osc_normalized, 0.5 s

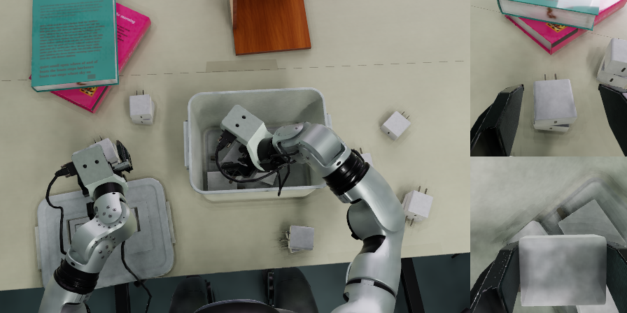R 319 -1 78, 18 57 -80, 77 -58 -25, 56. L 340 240 84, 85 26 -46, 31 -95 3, 62. Camera 78 7 918, 28 -1 -96, -5 -100 0

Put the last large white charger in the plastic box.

[-0.001, 0.001, 0.000, -0.005, -0.003, 0.003, 0.23, -0.002, 0.008, 0.002, 0.005, -0.004, 0.000, -0.54]
